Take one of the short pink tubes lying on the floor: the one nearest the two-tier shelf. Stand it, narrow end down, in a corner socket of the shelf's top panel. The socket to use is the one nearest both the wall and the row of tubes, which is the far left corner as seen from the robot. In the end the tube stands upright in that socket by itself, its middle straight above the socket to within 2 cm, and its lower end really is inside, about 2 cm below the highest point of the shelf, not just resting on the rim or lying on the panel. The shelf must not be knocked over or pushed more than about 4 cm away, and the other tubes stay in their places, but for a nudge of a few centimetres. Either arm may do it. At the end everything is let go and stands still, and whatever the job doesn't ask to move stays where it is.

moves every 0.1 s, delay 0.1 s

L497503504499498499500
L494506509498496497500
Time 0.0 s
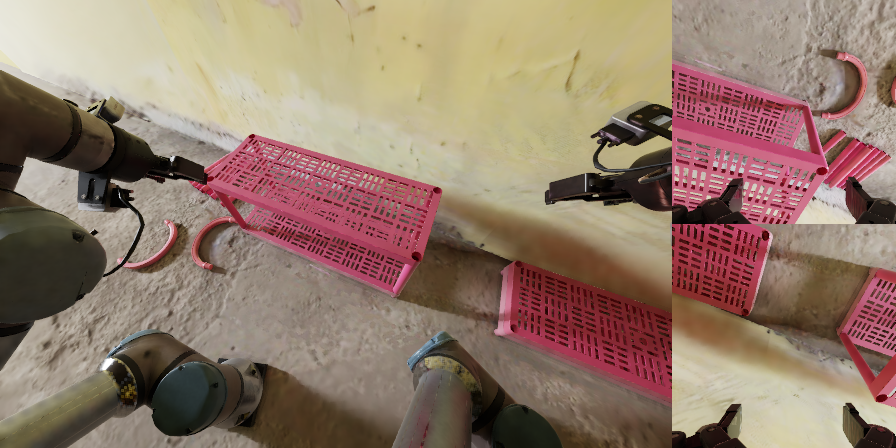C557 R599587314507588547401502511087 L416589336505588547401500511088

L491508513497495496500
L490510516497493495500
L489510518497493495500
L489510518497493495500
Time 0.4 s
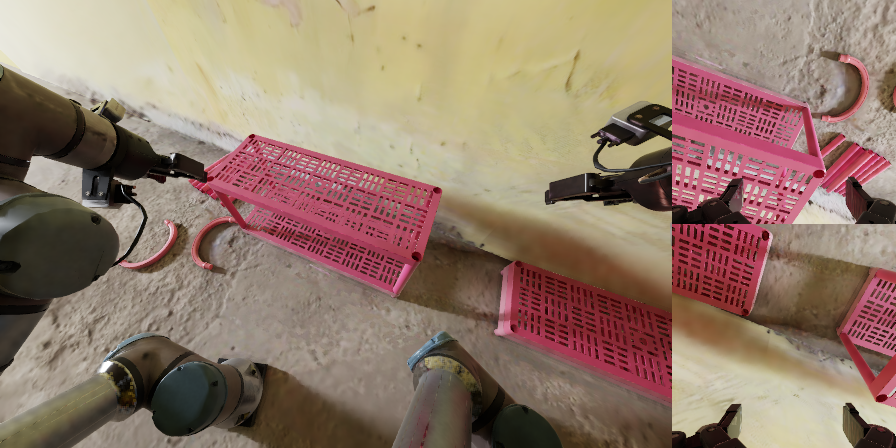C557 R599587314507588547401502511087 L414591338505589546400502507088

L488511519497492494500
L488511519497492494500
L488511519497492494500
L488511519497493494500
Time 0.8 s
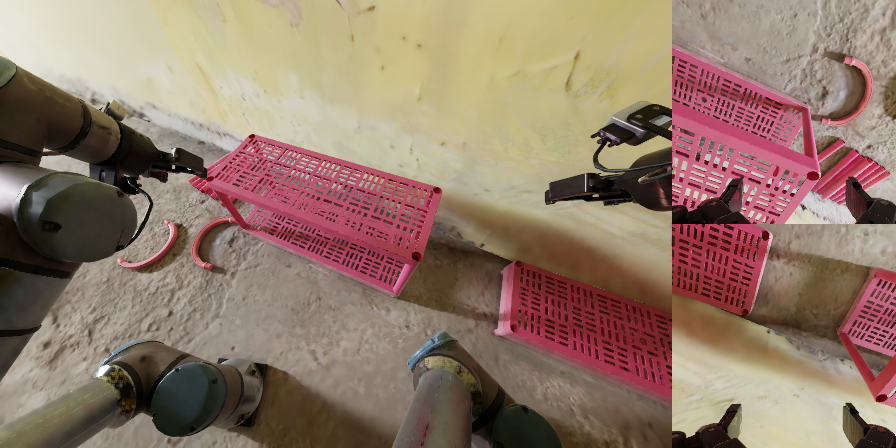C557 R599587314507588547401502511087 L412593343507590544400507501088

L488510519497493495500
L488510519497493495500
L488510519497493495500
L491508515498494496500
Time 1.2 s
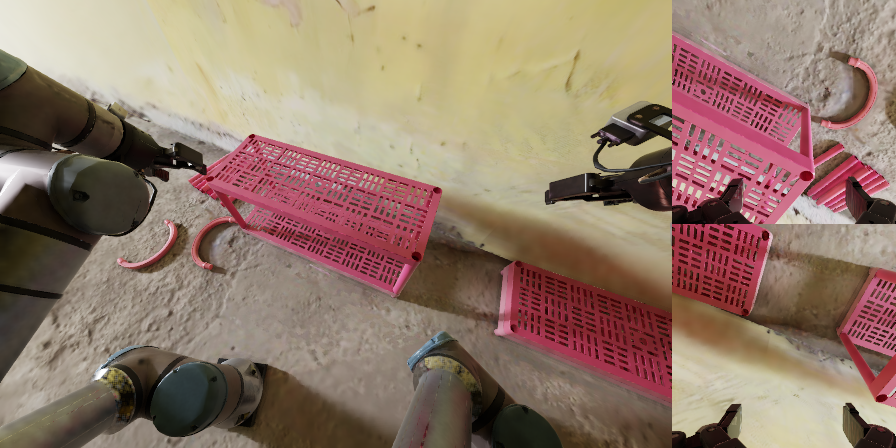C557 R599587314507588547401502511087 L409596347508591542401511495088

L491508515498494496500
L491508515497494496500
L490509517497494495500
L489509518497493495500
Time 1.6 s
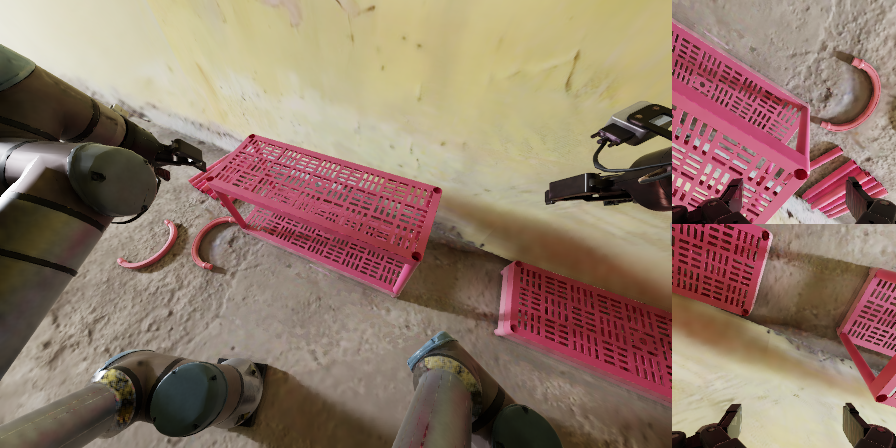C557 R599587314507588547401502511087 L407598351509591540402514489088

L489510519497493495500
L489510519497493495500
L489510520497493495500
L491508516498494495500
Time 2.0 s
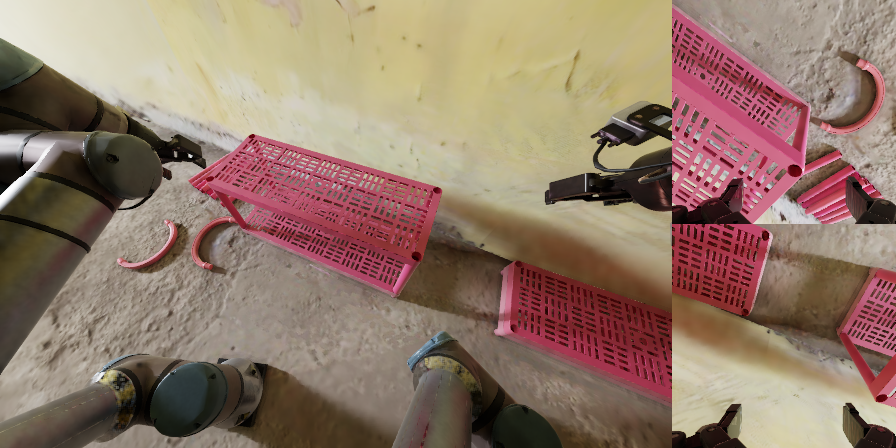C557 R599587314507588547401502511087 L404601355511592538403518483088

L490508516498494495500
L490508516498494495500
L489509518497494495500
L489510519497493495500
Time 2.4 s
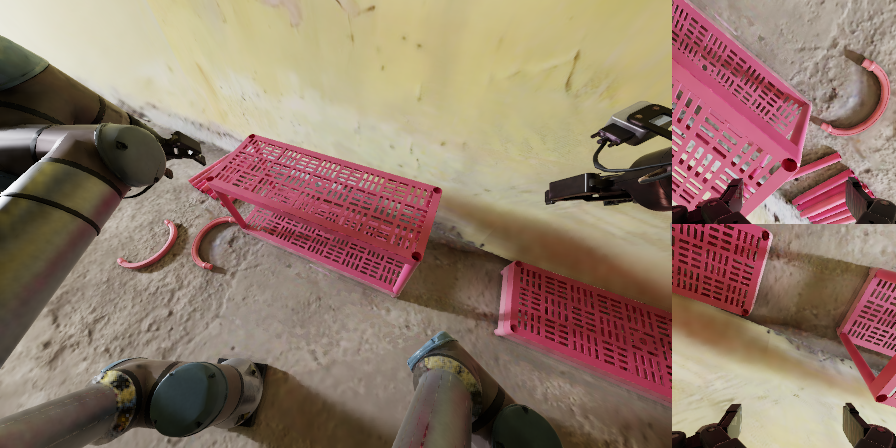C557 R599587314507588547401502511087 L401604359513592536405522477088

L488510519497493495500
L488510520497493495500
L488510520497493495500
L491508516497494496500
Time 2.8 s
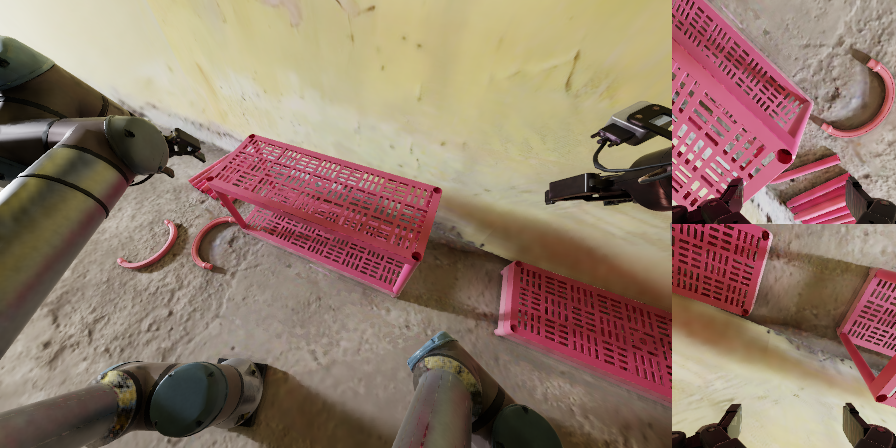C557 R599587314507588547401502511087 L399606363514593535407525472088

L491508516497494496500
L490508516497494496500
L489509517497493495500
L488509519497493495500
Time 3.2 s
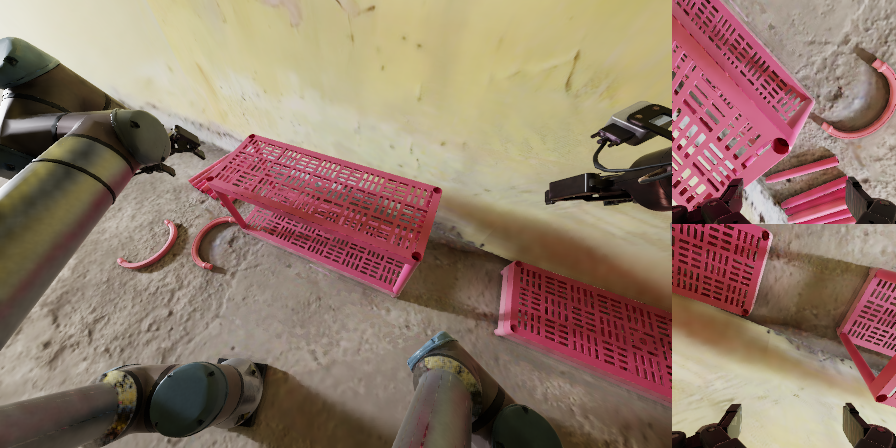C557 R599587314507588547401502511087 L397608367516593533410527467088

L488510519497493495500
L489509519497493495500
L489509518497493495500
L491507515498494496500
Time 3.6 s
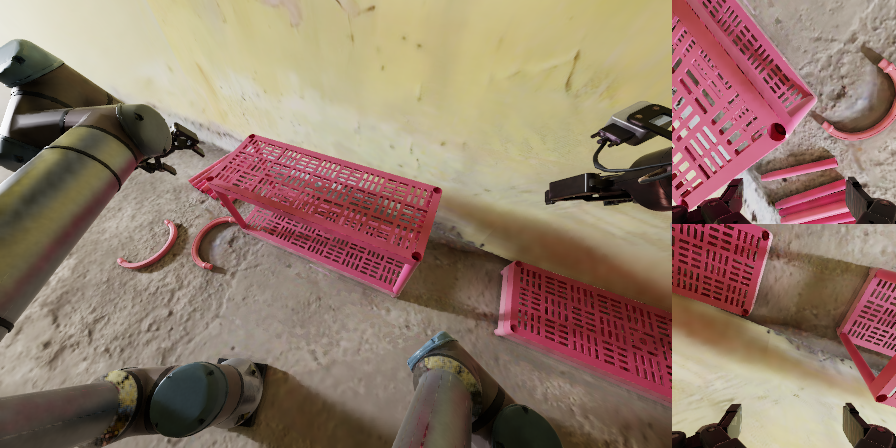C557 R599587314507588547401502511087 L394610371517593531413530461088

L492507514498495496500
L492506513498495496500
L493505512498495496500
L493505512498496497500
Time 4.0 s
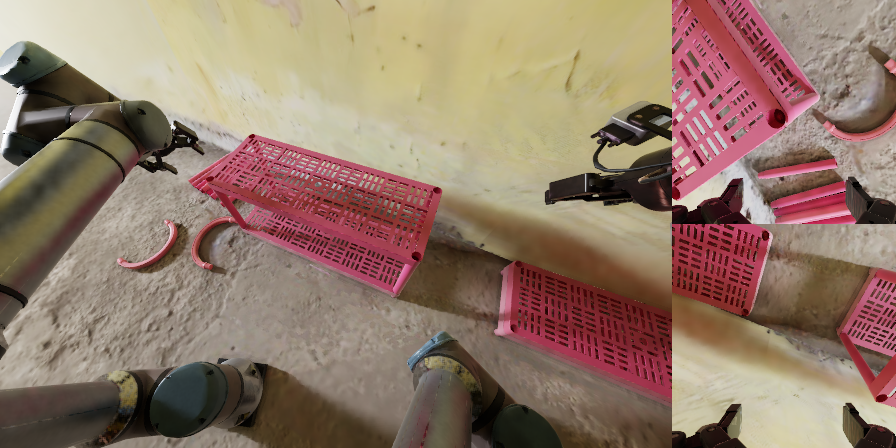C557 R599587314507588547401502511087 L392612375519593530416532456088

L493504511498496497500
L494504510498496497500
L494504509499497498500
L495504508499497498500
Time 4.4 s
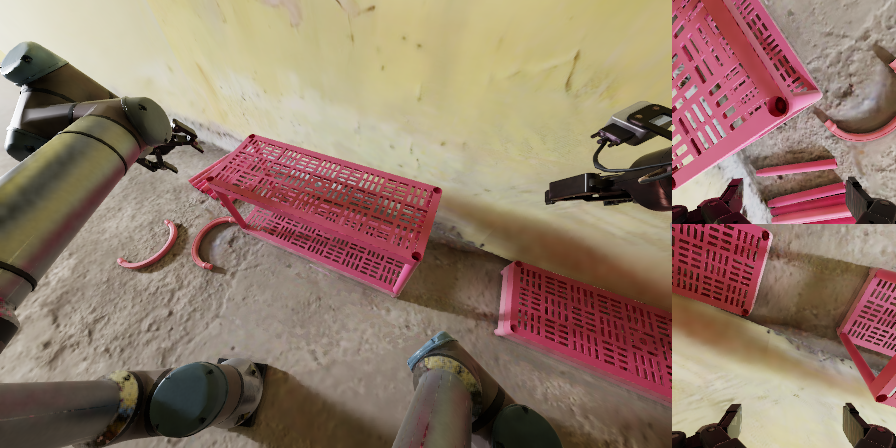C557 R599587314507588547401502511087 L390613377521593530418533453088

L495504507499497498500
L496503506499497498500
L496502506499498498500
L497502506
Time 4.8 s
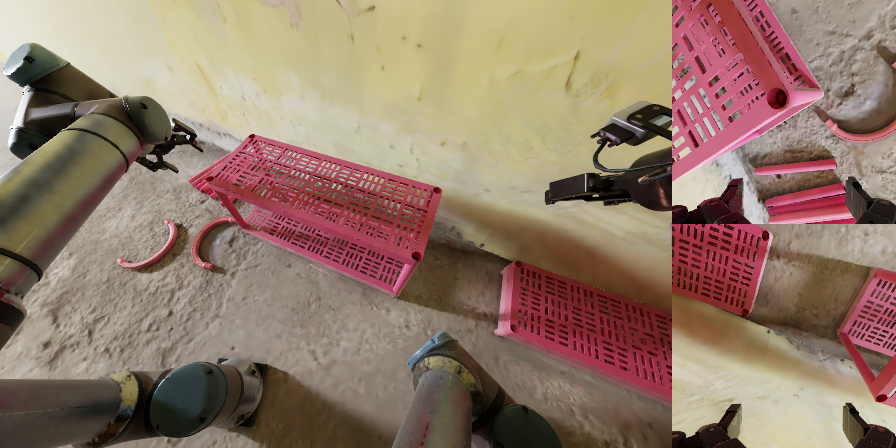C557 R599587314507588547401502511087 L389614379521593529420534450088

L497502505499498499500
L497502504
L497502504499498499500
L497501504
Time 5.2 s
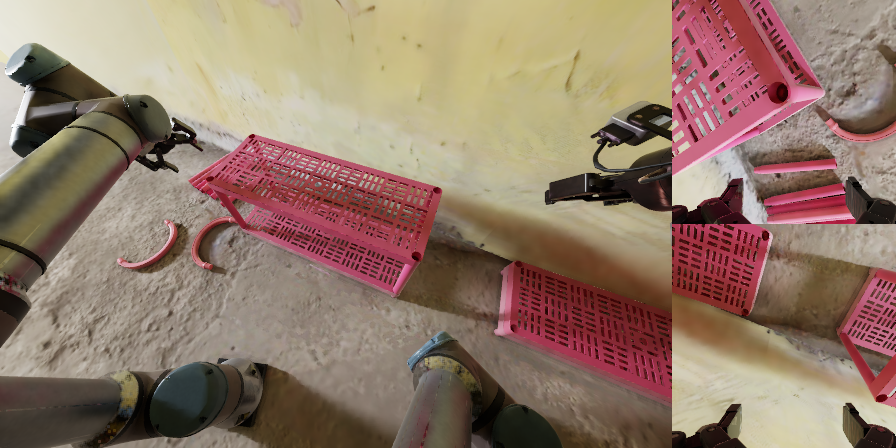C557 R599587314507588547401502511087 L389615380522593529421534449088

L498501504
L498501504500498498500
L498502504
L498502504
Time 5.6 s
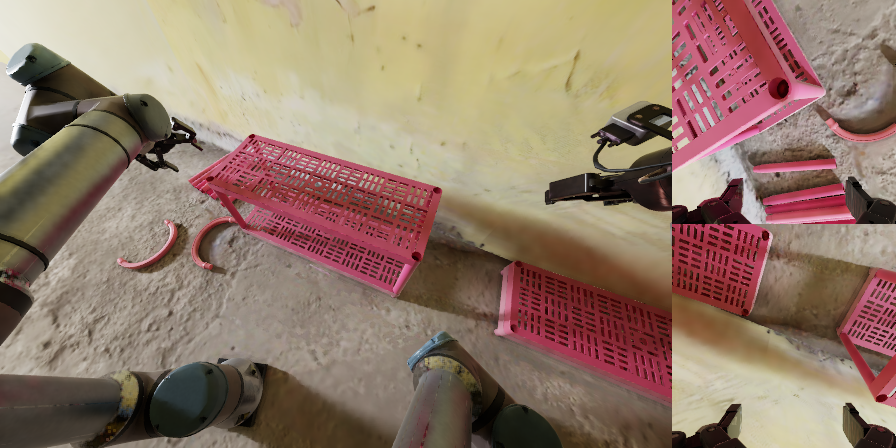C557 R599587314507588547401502511087 L388615381522593529422535448088

L498501504500498499500
L498501504
L497501504499499499500
L498501503
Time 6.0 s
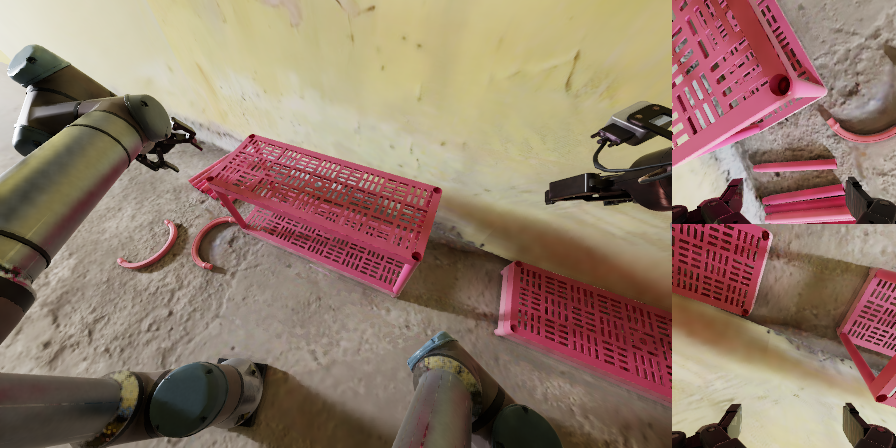C557 R599587314507588547401502511087 L388616381523593529423535447088

L498501502
hold
hold
hold
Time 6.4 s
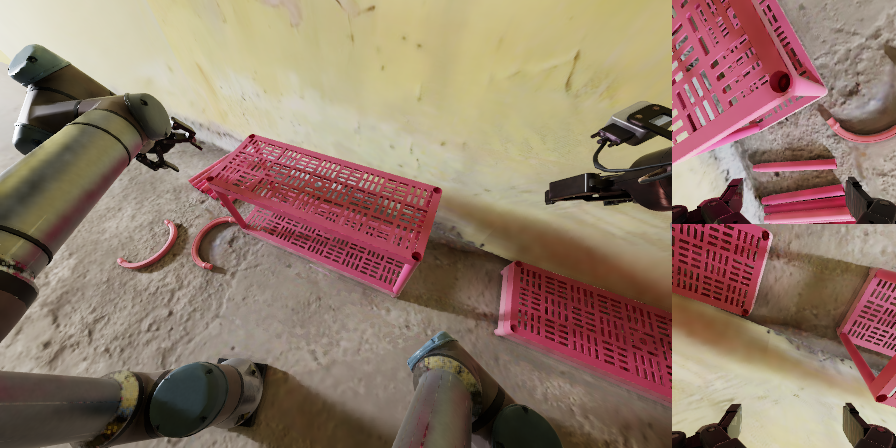C557 R599587314507588547401502511087 L387616382523593528423535446088

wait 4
L500504504498495497468
L499509507496491494468
L498513510494487491468
L497516512493485490490
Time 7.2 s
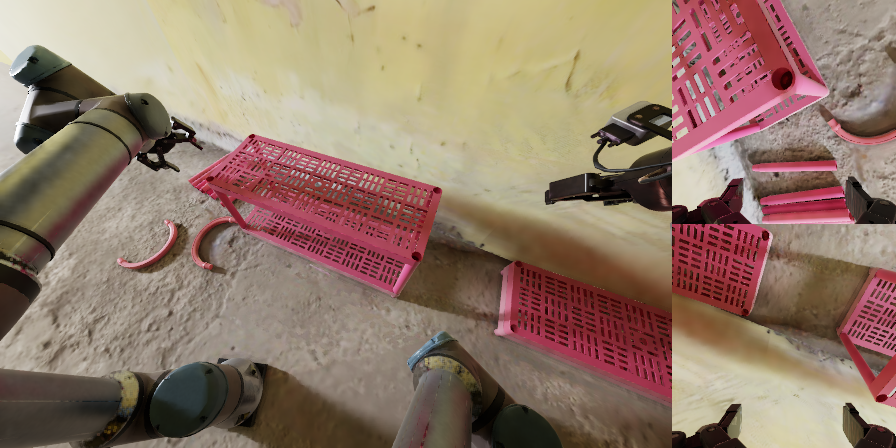C557 R599587314507588547401502511087 L387617383524593528426536444083

L496518512493485489477
L496519513493485489490
L496516511494487491500
L496517511494487491500
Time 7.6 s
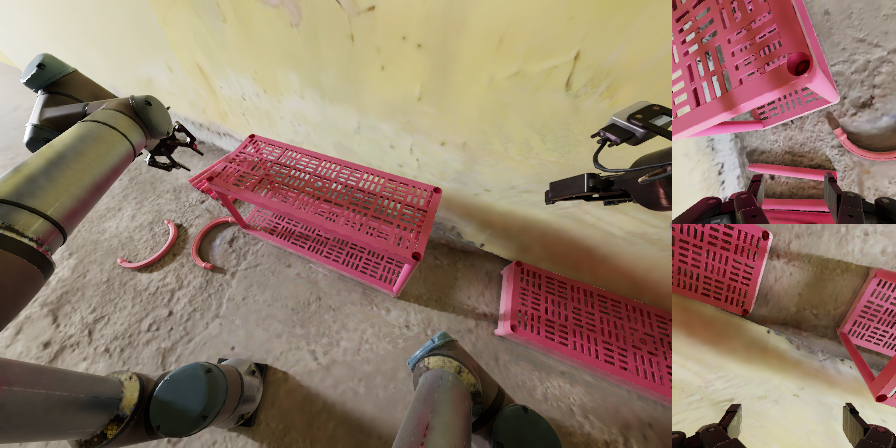C557 R599587314507588547401502511087 L386621386529592525437539433056

L496517511494488492500
L496518512494487491500
L496518512494488491500
L496519512494487491500
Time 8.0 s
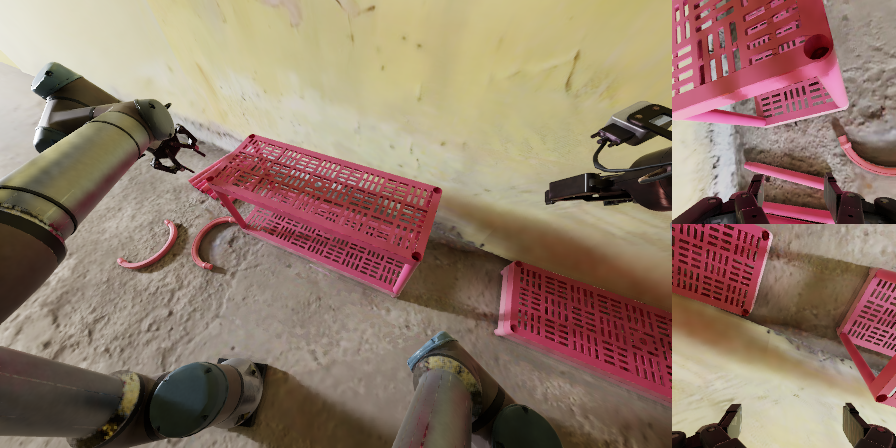C557 R599587314507588547401502511087 L385626389534591524448539424055

L496519512494488491500
L495520513494488492500
L495520513494488492500
L496516510495490493500
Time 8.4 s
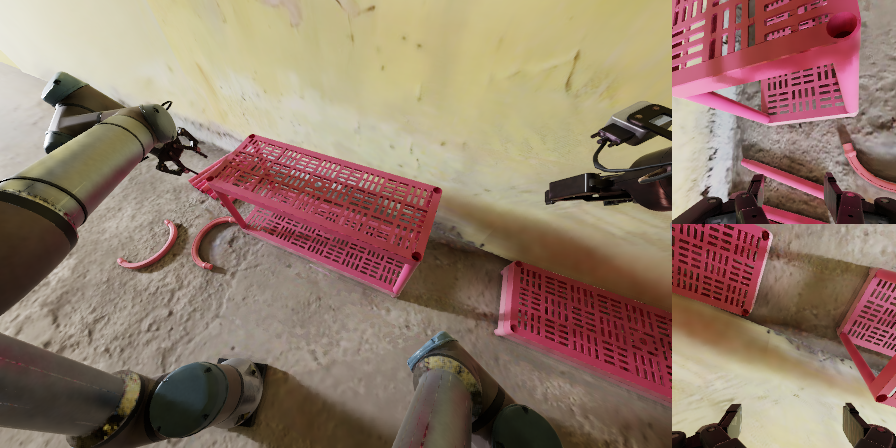C557 R599587314507588547401502511087 L384630391538590523458538418055

L496517510496490493500
L496517510496490493500
L496519511495489493500
L496520512495489492500
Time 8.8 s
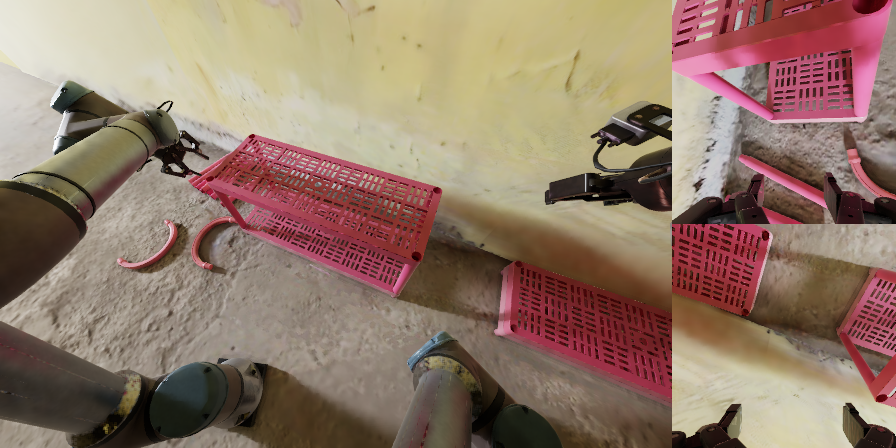C557 R599587314507588547401502511087 L383634393541588523468537413055

L497517510495490493500
L497518510495490493500
L496518510495490493500
L496519511495489493500
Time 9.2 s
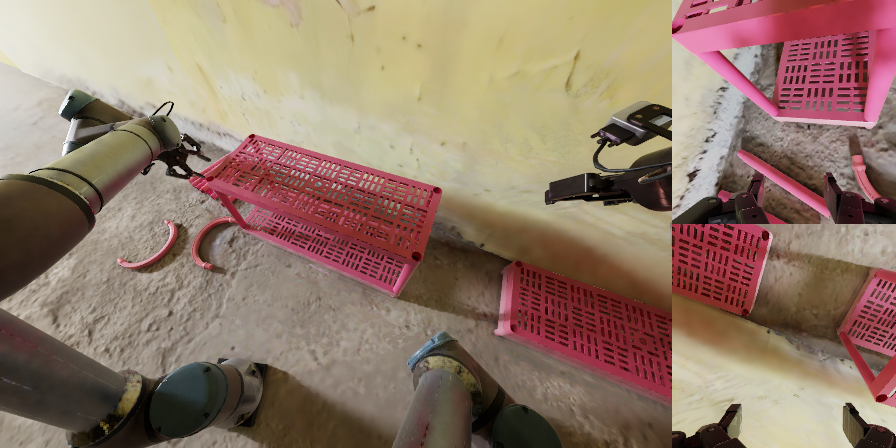C557 R599587314507588547401502511087 L382638396544587522478535409055

L496520511495489493500
L497519511496490493500
L497519510496490493500
L497520510495490493500
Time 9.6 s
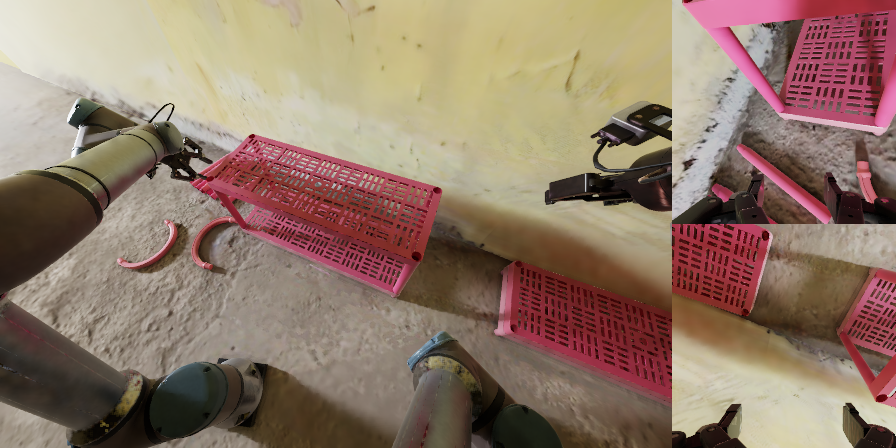C557 R599587314507588547401502511087 L382643399547585523488532406055

L497520510495489492500
L497521511495489492500
L497519510495490493500
L497520510495490493500
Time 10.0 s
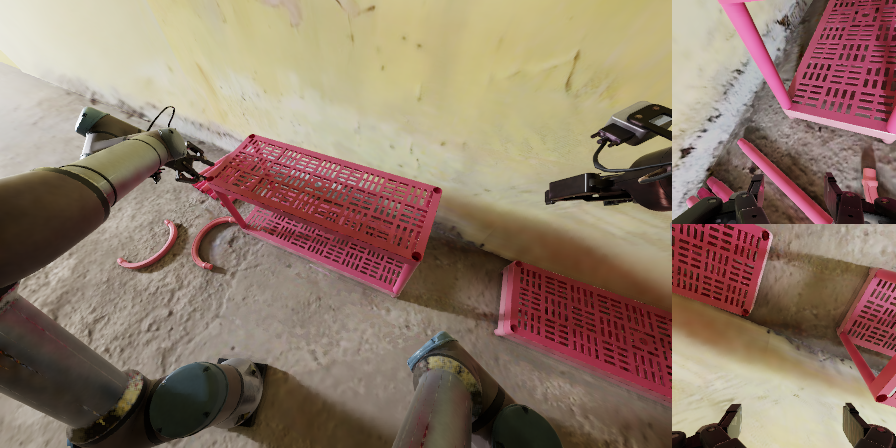C557 R599587314507588547401502511087 L381649401551583524499528404055

L498520510495490493500
L498521510495489493500
L498522510495489492500
L498519509496490493500
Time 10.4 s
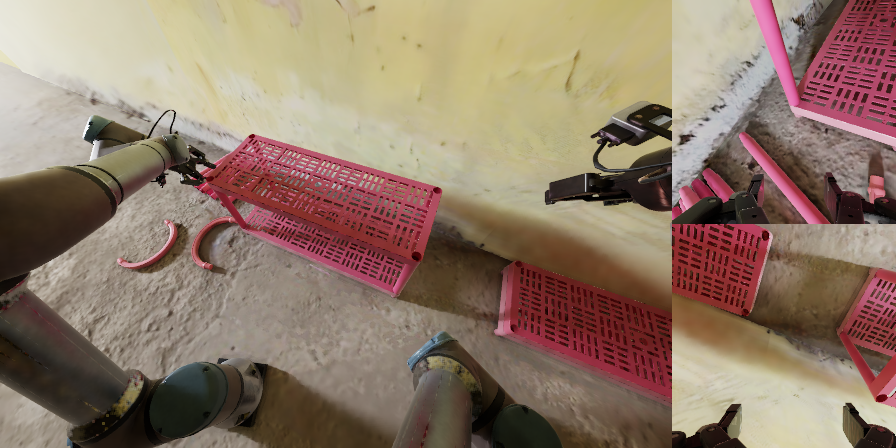C557 R599587314507588547401502511087 L380653403554581525508524403055

L499520508495490493500
L499521508495490493500
L499522508495489492500
L500523508494488492500
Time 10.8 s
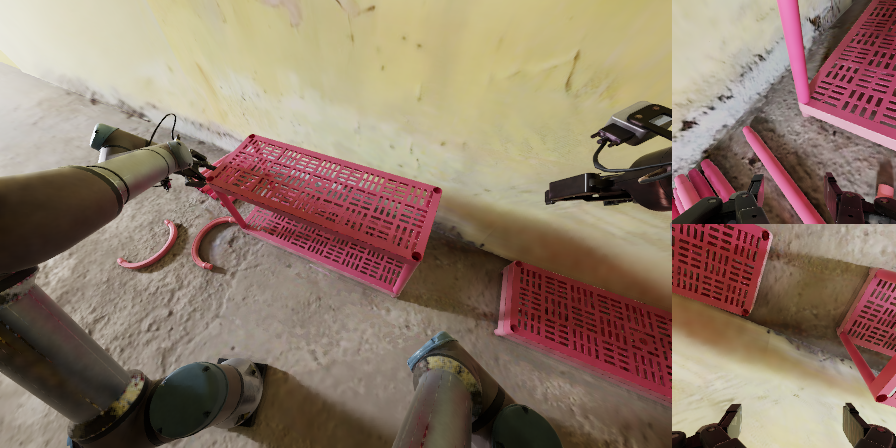C557 R599587314507588547401502511087 L380657406556578526517520404055

L500520506495490493500
L500520506495490493500
L501520505495490493500
L501520505495490493500
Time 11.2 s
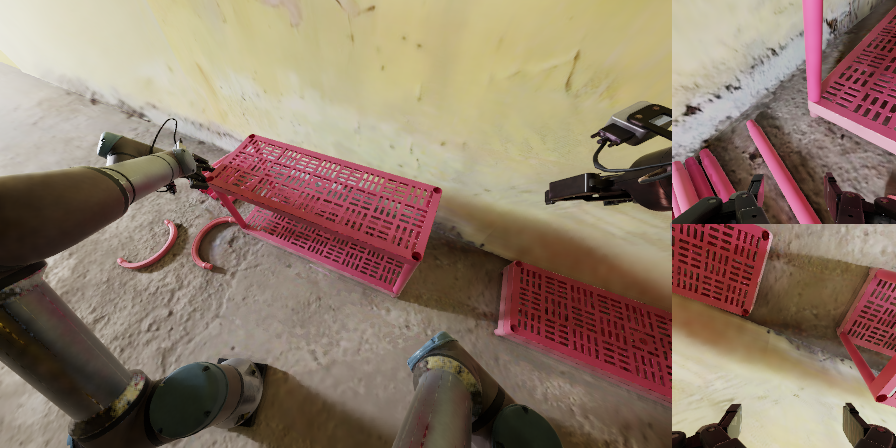C557 R599587314507588547401502511087 L380663408559576528528514405055

L501519505495491493500
L501518504496491494500
L501515503496492495500
L502514503497493495500
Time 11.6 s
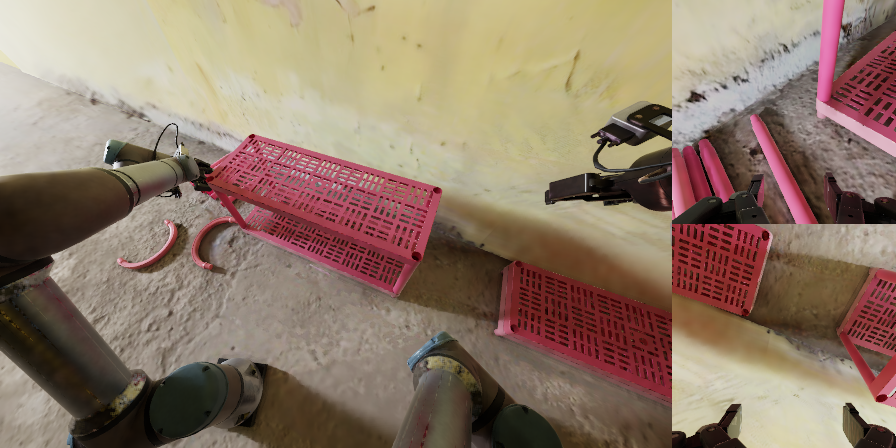C557 R599587314507588547401502511087 L380667409561574530536508407055

L502513502497494496500
L502512502497495496500
L502511501498496497500
L502511501498496497500
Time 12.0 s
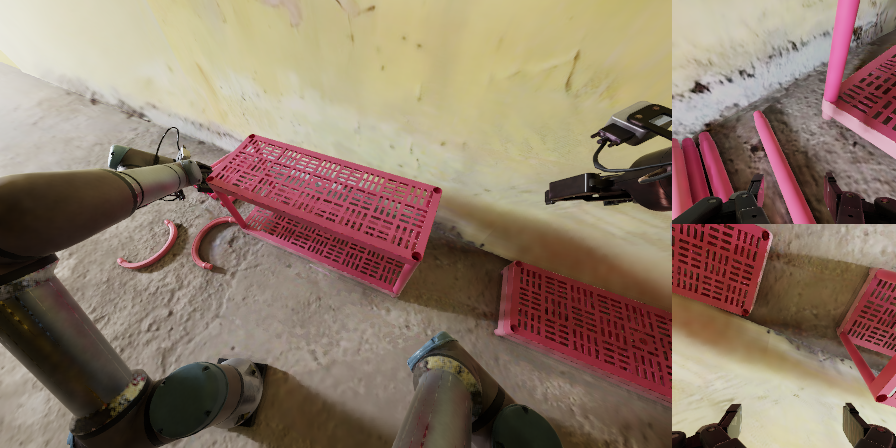C557 R599587314507588547401502511087 L380669410561572531540505409055

L502510501498496497500
L502509501498497497500
L502508501498497498500
L502507500499497498500
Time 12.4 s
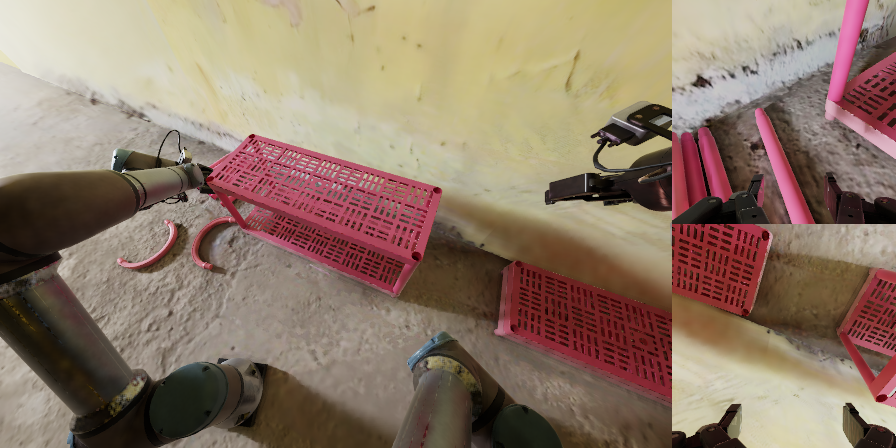C557 R599587314507588547401502511087 L381672410562571532543503410055

L502507500499498498500
L502506500499498498500
L502506500
L501506500499498499500
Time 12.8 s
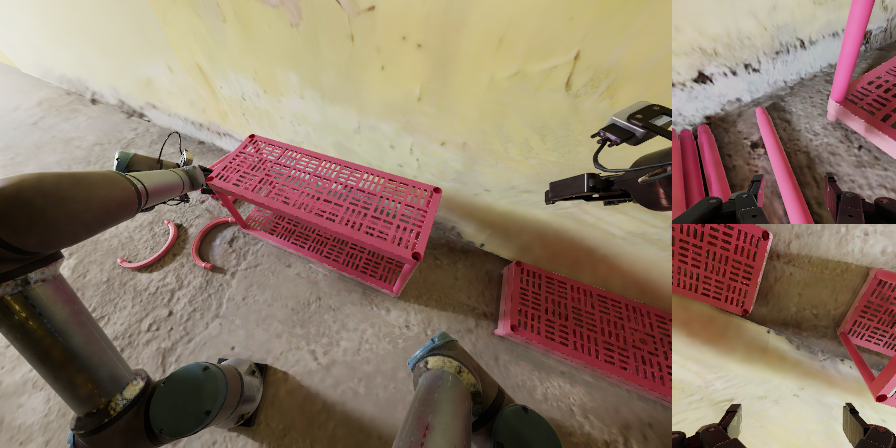C557 R599587314507588547401502511087 L381673410563571533545501411055

L501505500
L501505500499498499500
L501505500
L502505500499498499500
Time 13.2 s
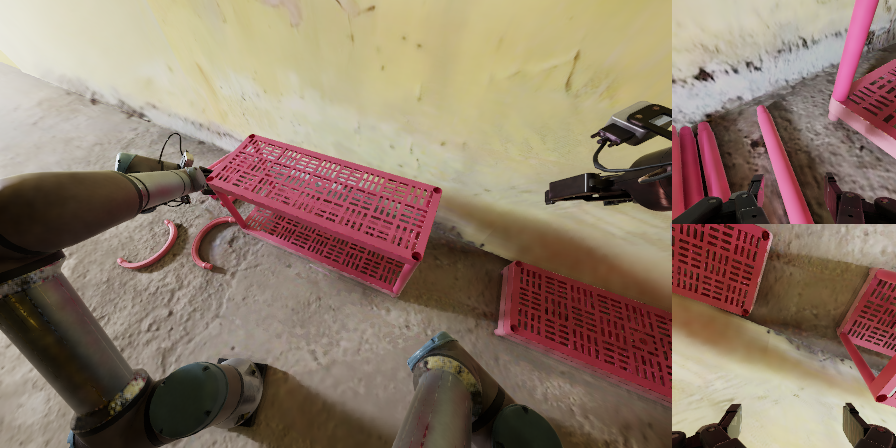C557 R599587314507588547401502511087 L381674410563570533546500411055

L502505500
L502505500499498499500
L502505500
L502505500499498499500
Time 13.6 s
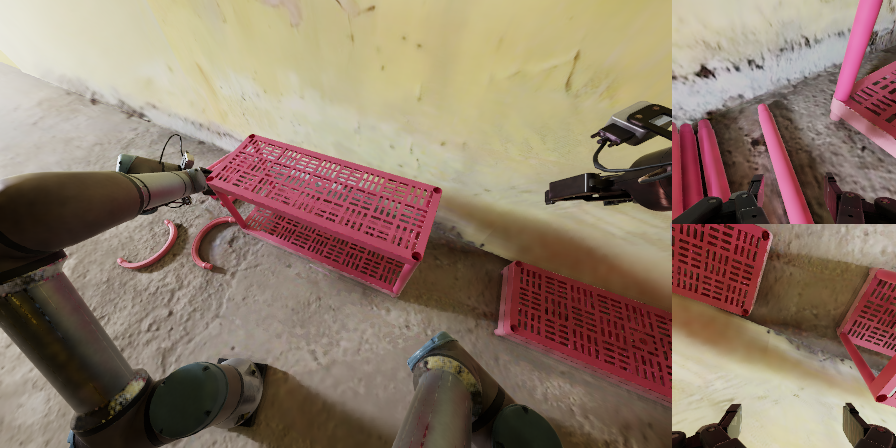C557 R599587314507588547401502511087 L381675411563570534548500412055

L502504500
L502503500
L502502500
L502502499
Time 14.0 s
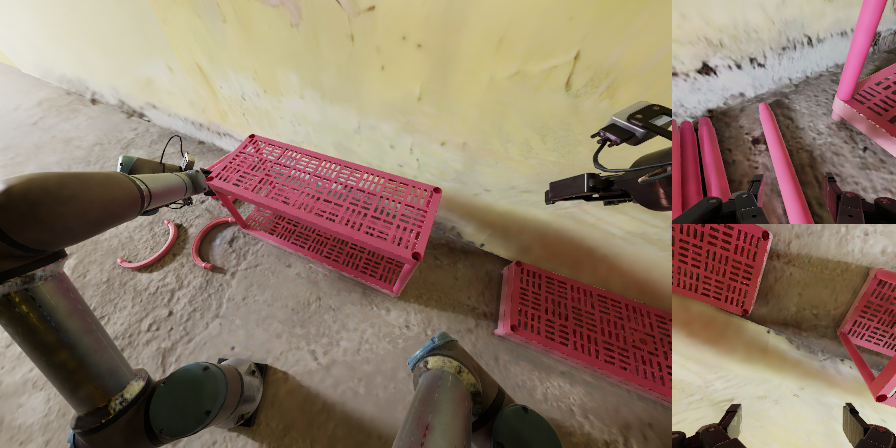C557 R599587314507588547401502511087 L381676411563570534549499413055

L501501499
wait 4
L503504502
L506509504
L509513506
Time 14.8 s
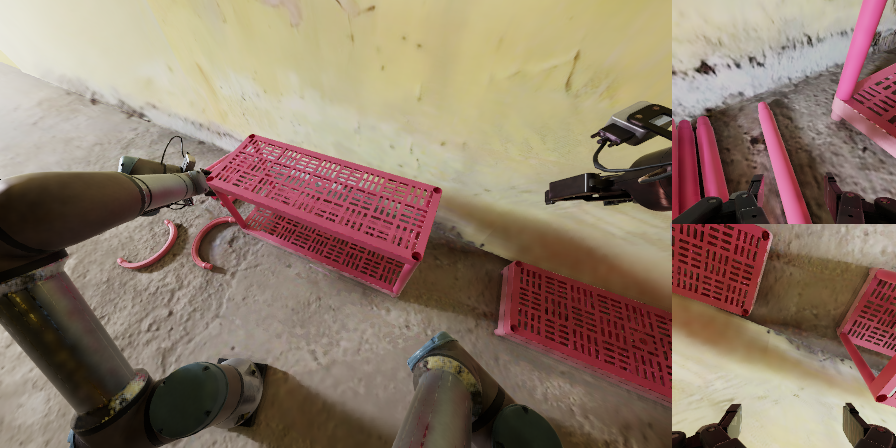C557 R599587314507588547401502511087 L382676410563570534549498413055

L510516506
L509515506
L507516505
L505515504
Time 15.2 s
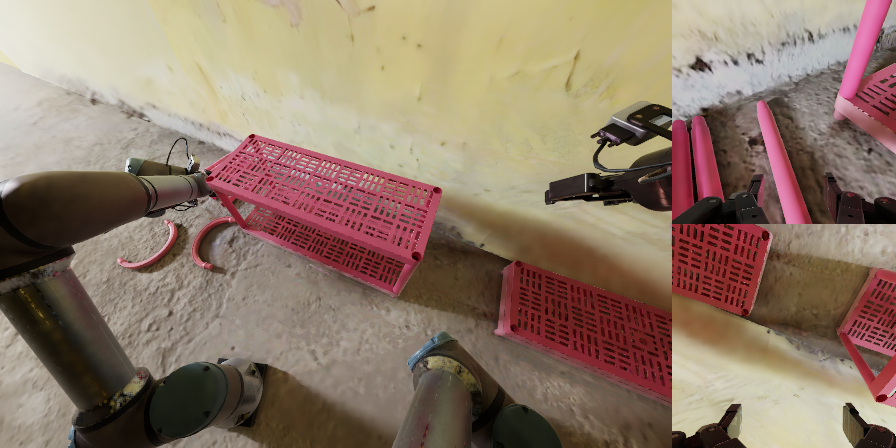C557 R599587314507588547401502511087 L384680412563570534549499413055

L504515503
L503514502
L502513502
L502512501
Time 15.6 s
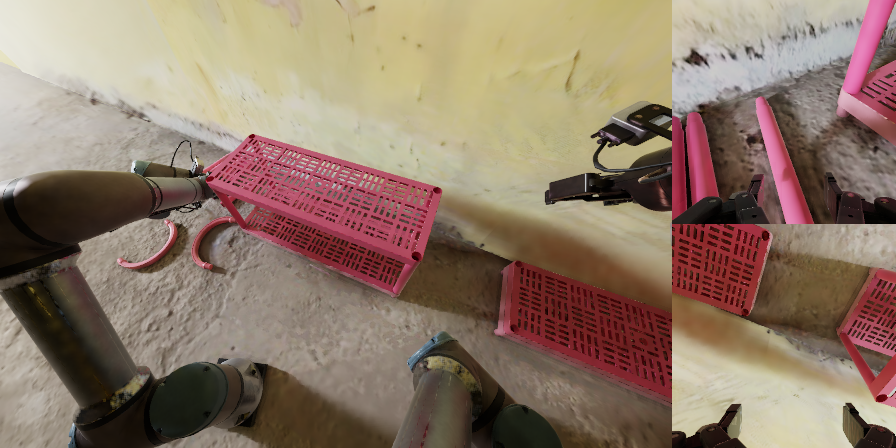C557 R599587314507588547401502511087 L385683413563570534549499413055

L501511501
L501510501
L501508501
L501507501
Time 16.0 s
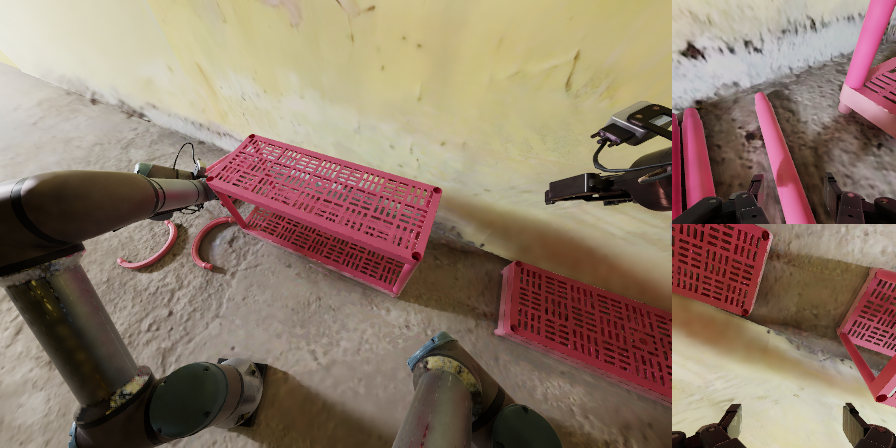C557 R599587314507588547401502511087 L386686413563570534549499413055

L500507501
L500506500
L500506500
L500506500
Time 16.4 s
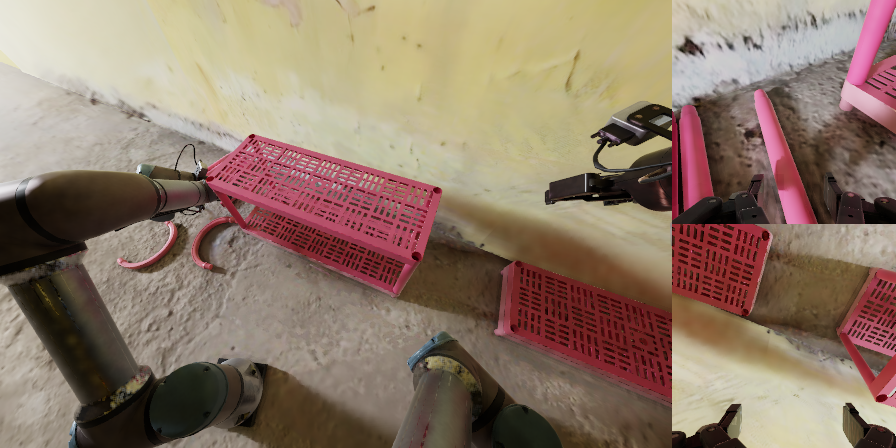C557 R599587314507588547401502511087 L386687413563570534549498413055

L500505500
L500505500
L500505500
L500505500
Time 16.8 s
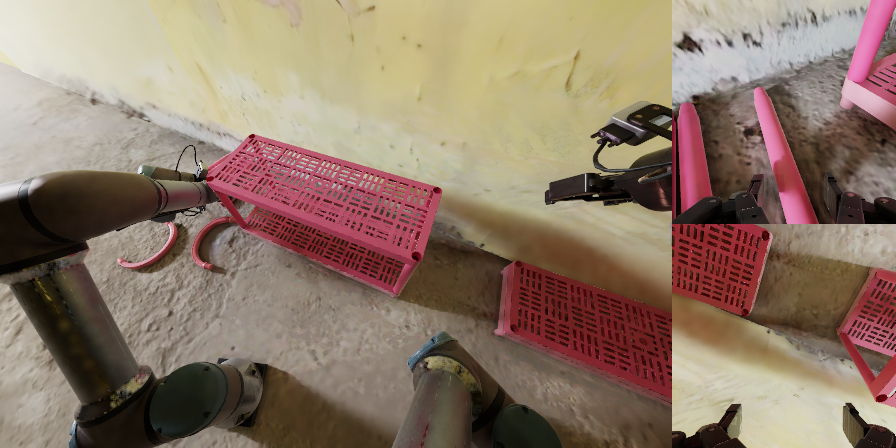C557 R599587314507588547401502511087 L386688413563570534549499413055

L499505500
L499504500
L499504500
L499504501
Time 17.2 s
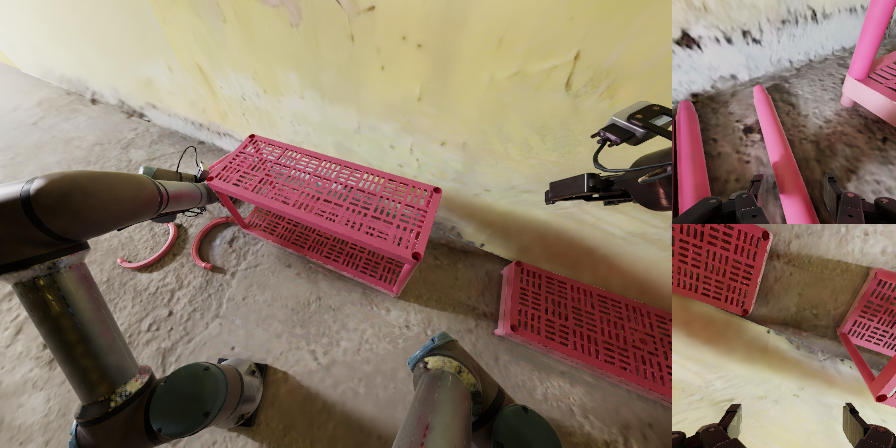C557 R599587314507588547401502511087 L386689413563570534549498413055

L499504501
L499505501
L499503501
L499502501500500500460
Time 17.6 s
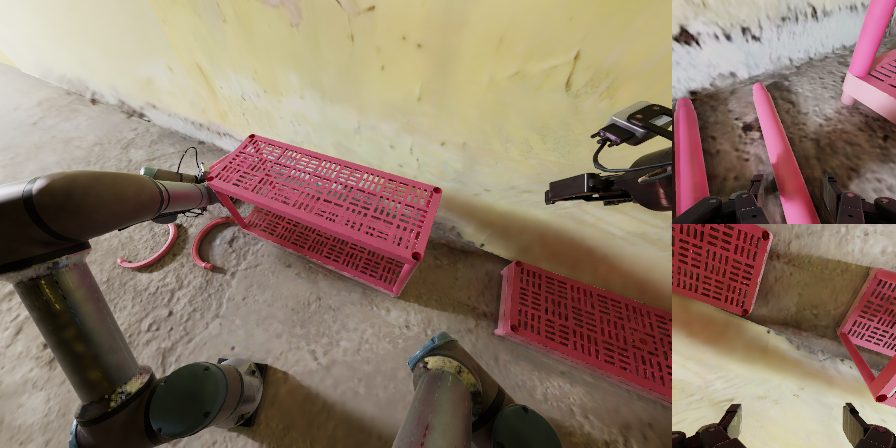C557 R599587314507588547401502511087 L386690413563570534549498413055

L499501501500500500460
L499500501500500500460
hold
L499500500500500500460
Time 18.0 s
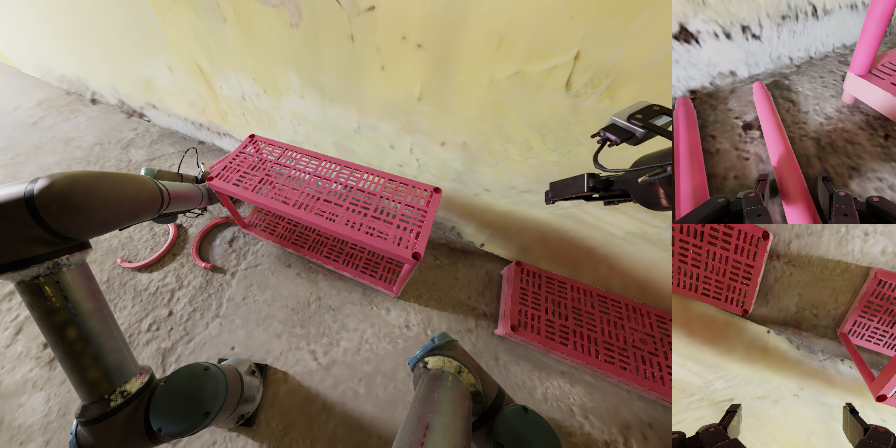C557 R599587314507588547401502511087 L386691413563570534549498413040

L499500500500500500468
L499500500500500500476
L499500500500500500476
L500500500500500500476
